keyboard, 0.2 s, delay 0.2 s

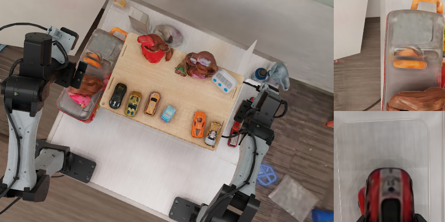R 253 1514 95, 8 94 34, 91 7 -41, 29. L -256 1254 206, 19 89 42, 92 -1 -39, 97. Camera 1567, 0 100 6, 100 0 0

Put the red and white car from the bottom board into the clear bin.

R> x29
